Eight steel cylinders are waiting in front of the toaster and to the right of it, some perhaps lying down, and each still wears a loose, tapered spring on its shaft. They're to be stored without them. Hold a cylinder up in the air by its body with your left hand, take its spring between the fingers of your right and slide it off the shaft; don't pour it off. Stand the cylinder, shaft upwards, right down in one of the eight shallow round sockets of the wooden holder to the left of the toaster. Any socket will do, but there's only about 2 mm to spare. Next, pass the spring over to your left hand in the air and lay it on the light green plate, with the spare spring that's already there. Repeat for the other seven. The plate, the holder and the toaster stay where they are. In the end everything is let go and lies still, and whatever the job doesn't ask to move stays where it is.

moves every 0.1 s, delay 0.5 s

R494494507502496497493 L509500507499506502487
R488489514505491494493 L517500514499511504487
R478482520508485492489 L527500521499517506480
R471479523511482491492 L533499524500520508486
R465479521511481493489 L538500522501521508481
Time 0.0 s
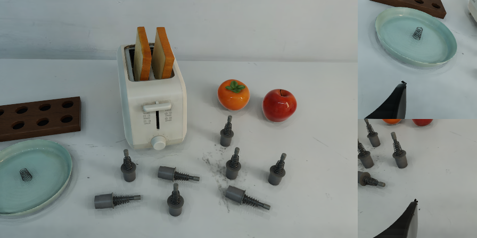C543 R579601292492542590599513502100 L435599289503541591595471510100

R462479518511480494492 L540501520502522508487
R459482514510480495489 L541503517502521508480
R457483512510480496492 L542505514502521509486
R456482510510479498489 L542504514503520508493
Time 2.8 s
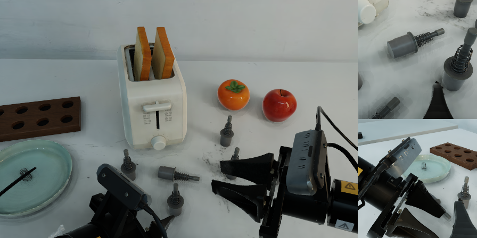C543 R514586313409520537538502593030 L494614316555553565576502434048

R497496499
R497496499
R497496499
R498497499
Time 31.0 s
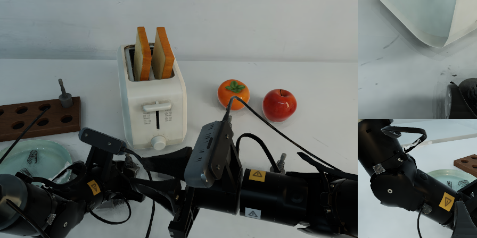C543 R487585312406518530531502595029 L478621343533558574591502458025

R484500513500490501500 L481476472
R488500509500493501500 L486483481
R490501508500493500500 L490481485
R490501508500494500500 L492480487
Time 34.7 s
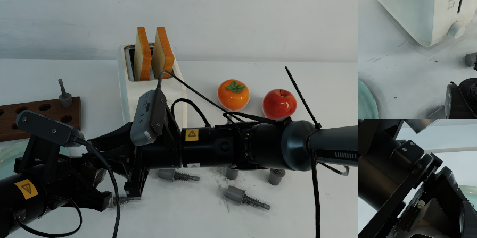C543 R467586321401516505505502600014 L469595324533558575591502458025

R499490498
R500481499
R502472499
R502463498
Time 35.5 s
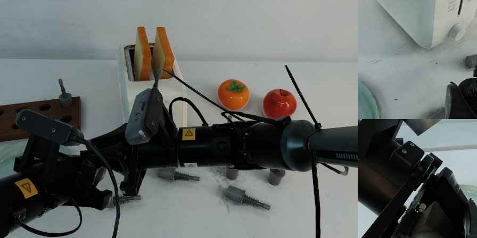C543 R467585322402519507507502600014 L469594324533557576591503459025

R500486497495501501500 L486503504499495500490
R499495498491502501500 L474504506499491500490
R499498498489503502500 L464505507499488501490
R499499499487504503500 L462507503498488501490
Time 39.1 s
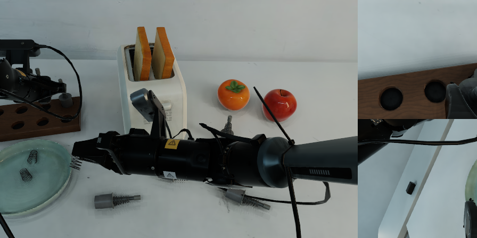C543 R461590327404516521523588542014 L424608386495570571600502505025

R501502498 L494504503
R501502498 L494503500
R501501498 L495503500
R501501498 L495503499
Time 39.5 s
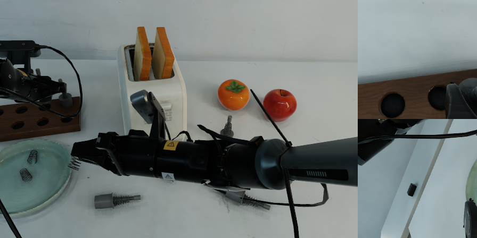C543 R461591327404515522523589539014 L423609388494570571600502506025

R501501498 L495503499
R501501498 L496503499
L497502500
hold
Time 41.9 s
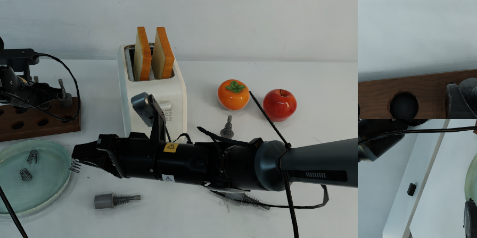C543 R461592327404516522524590537014 L419616389492572569600502509025

L500504504
L501505503
L501504502
L500504501
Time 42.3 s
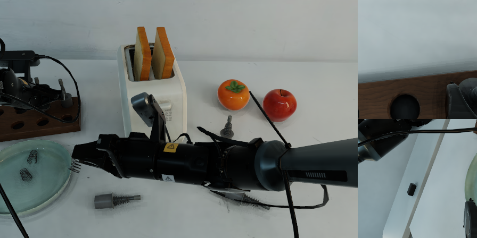C543 R461592327404516522524590537014 L419617391492572569600502509025

L501503500
L501503500
L501503500
L501503500
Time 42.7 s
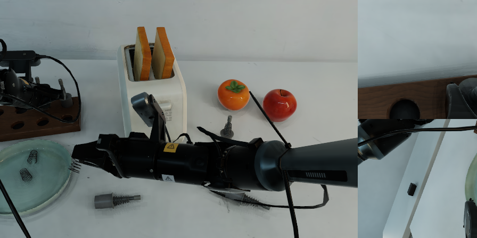C543 R461592327404516522523590537014 L419617391492571570600502509025

L501503500
L501502500
L500501499
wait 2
R500501500 L500500500500500500514
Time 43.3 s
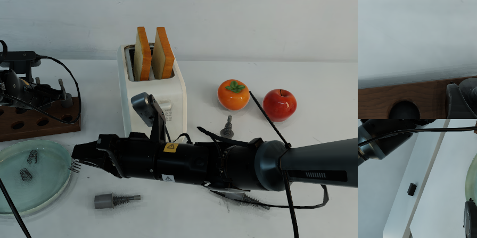C543 R461592327404516522523590537014 L419618392492571570600502509025

R500502500 L500500500500500500511
R500502500 L501495494500500500508
R500502500 L502490487
R500503500 L504487482
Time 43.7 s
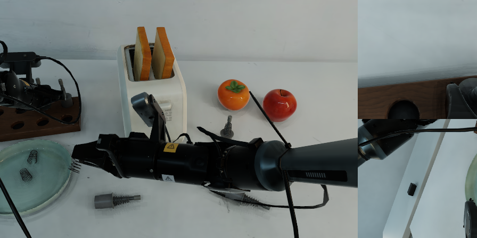C543 R461592327404516522523590537014 L419618392493571570600502509025

R500502500 L507484481500501500500
R500503500 L511484475500502501500
R500503501 L513485470501503501500
R500502501 L516487466501503501500
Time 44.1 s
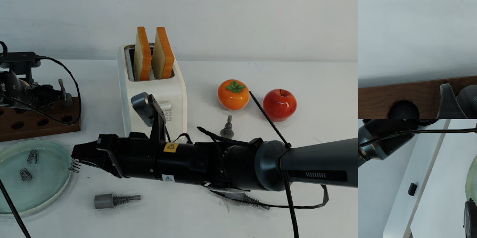C543 R461591327404516521523590537014 L419618390493571570600502509035

R500502501 L517487464501504501500
R500502500 L518487464501504501500
R500502500 L517487464502504501500
L517487463502504501500
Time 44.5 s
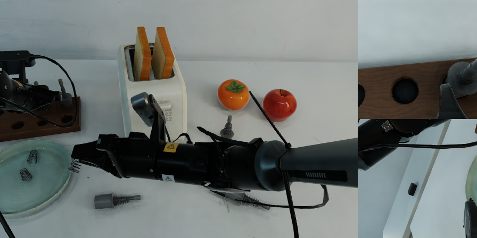C543 R461591327404516521523590537014 L421612382493571570600501509035

L516487463502504501500
L516488463501504500500
L515488463501504500500
L516489462502504501500
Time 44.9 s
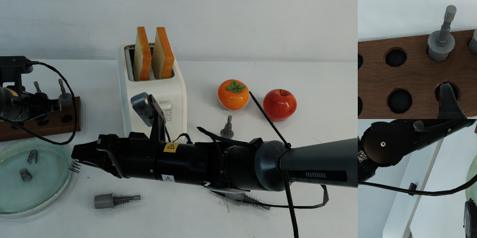C543 R461592327404516521523590537014 L426608371495570571600502506035

L516489462502504501500
L516490462502505500500
L516490462502505500500
L517490462502505500500
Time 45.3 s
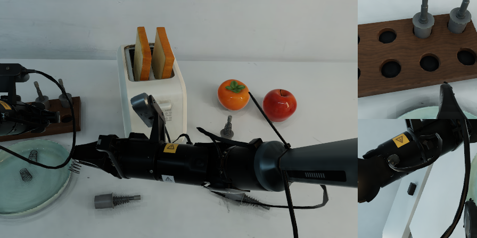C543 R461592327404516521523590537014 L430603358497568573600502502035

L517491463502505500500
L518492463503506500500
L519494462503507500500
L521496462503508500500
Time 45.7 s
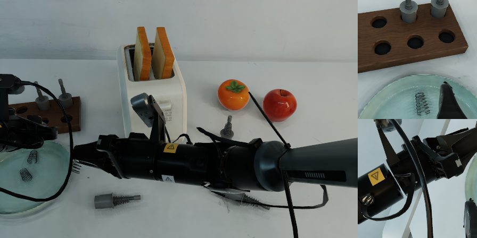C543 R461592327404516521523590537014 L435599344501566575600502497035

L523496463504509500500
L524496465505510500500
L525496466505511499500
L529498471506512499500
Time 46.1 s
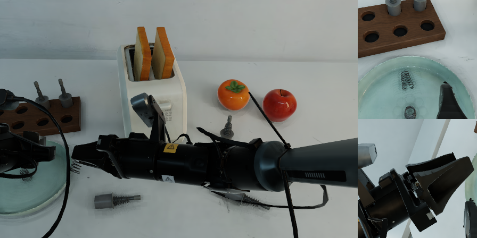C543 R461592327404516521523590537014 L440596334505563578600502492035

L531500475506513499500
L522501484504509499500
L519501493503507499500
L518502498503507499500
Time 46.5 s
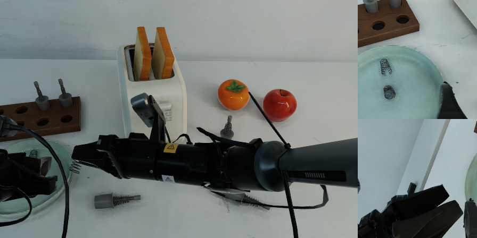C543 R461592327404516521523590537014 L448593322514558580598502481035

L516504505502505500500
L512507510
L508509511
L507506511
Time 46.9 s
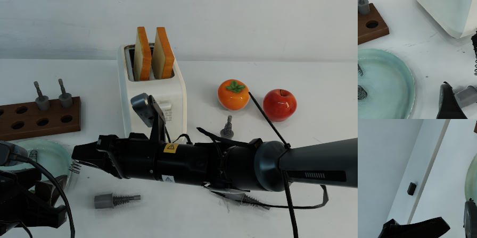C543 R461592327404516521523590537014 L456593316525553581595502470035

L507504510
L506503510
L506503509
L506503508
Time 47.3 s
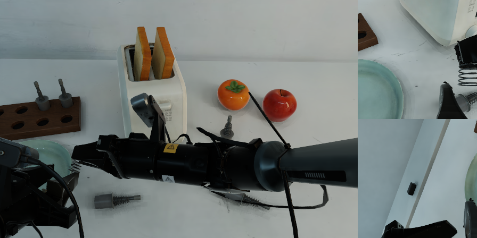C543 R461592327404516521523590537014 L459594319527551582594502467035

L505503506
L504503505
L504502503499501500474
L503502502499501500474
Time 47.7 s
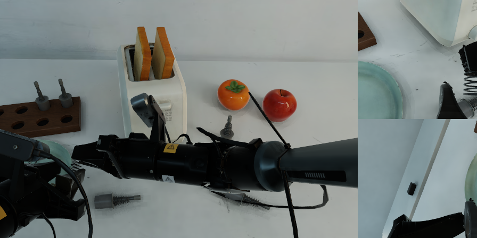C543 R461592327404516521523590537014 L460595322527551582594502467035

L503502501499501500487
L502502502499501500492
L502502502499501501493
L501502501499501500493
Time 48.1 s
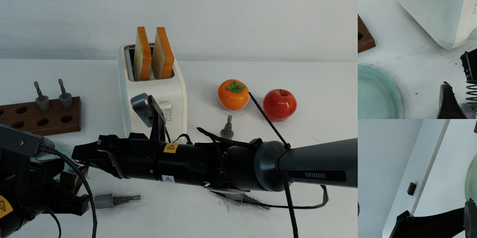C543 R461592327404516521523590537014 L461595323528551582594502467023

R499500499500500499517
R499500499500500499517
R499499499500500500509
hold
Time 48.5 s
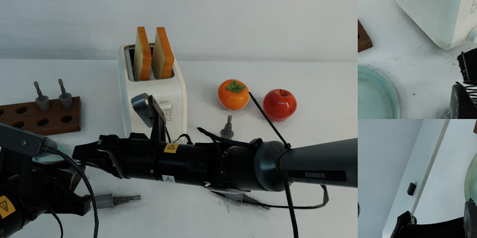C543 R461592327404516522523590537014 L462595323529551581594502466017

hold
hold
hold
R505499501501501499500 L490502504499496501490
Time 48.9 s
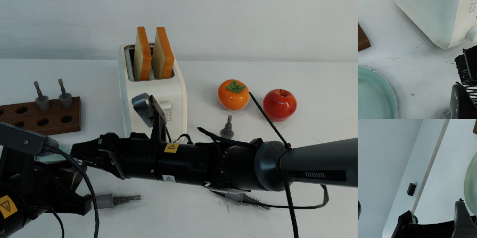C543 R461592327404516522523590537029 L462596323529551581594502465017

R509498502 L479505507498492501490
R512497502502501499500 L472513509495490502490
R513496501 L469520509493489502490
R515495502504500499500 L470526509490489502490
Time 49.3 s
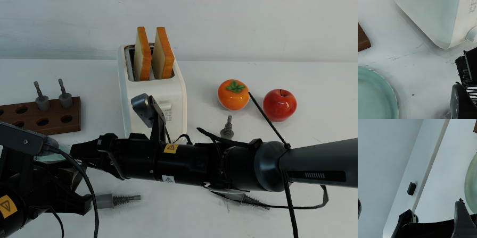C543 R461592327404516521523590537029 L462596323529551581594502465017

R515494501506499499500 L471528509488489502490
R515492501508499500500 L472527511487489502490
R515490500508499500500 L471526513487489502490
R515490500509498500500 L472523516486490501490
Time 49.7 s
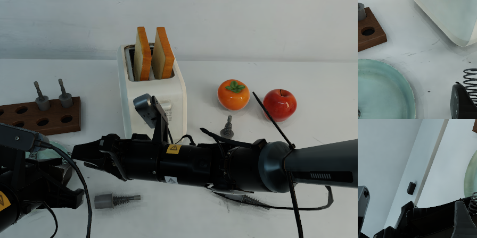C543 R463592326404517522524590537029 L454599326520555581597502474017

R515490501509498499500 L473521519485490501490
R514490501510498499500 L480514522483493501490
R512490501510498499500 L487508523483495501490
R511489501510499499500 L496504524483498501490
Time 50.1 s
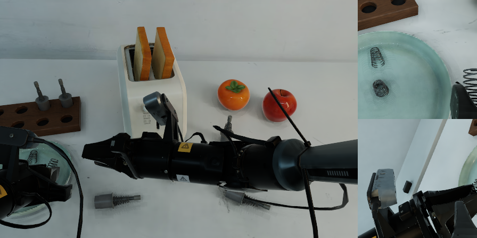C543 R467591326404518522526587542029 L445608330509566575599502486017

R511490501510499499500 L502502524483500500490
R509492501508499500500 L503502514488501500490
R509493502508499500500 L503508506492501500490
R510492501508498499500 L503513501494500500490
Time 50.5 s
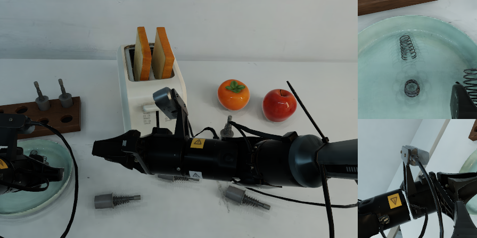C543 R471588326404518522527583550029 L437613338502578563600501496017

R510492501509498499500 L502517500496500500490
R509492501508499499500 L502516499
R507493500506499500500 L501514500
R506494500505499500500 L501512499
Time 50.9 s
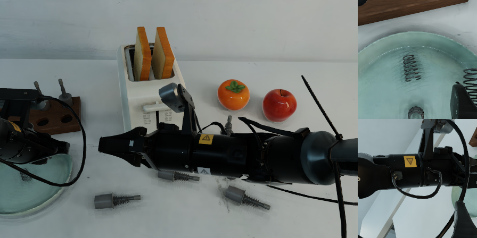C543 R474586326404517523527578556029 L437613345501585552600502495017

R506495501504499500500 L501510498
R506495501505499500500 L502510497
R507494500505499500500 L501510498
R508494500506499500500 L501511498
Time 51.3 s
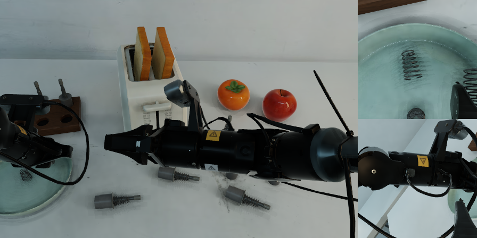C543 R476585327404517523528573563029 L437618345501587549600501496017

R507494500506499500500 L502510497
R505495500504500500500 L502507497
R504496500 L501504497
R503497501 L502502497
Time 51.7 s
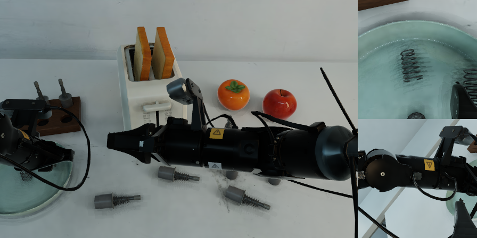C543 R477584327404518523528570565029 L437621346501587549600501496017

R503498501 L502502497
R503498501 L502502497
R502498501 L502502497
R501498500 L501502498
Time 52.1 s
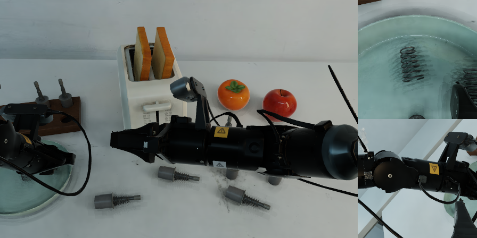C543 R478583327404517523528568568029 L437623346500587549600501496017

L501501499
hold
hold
hold
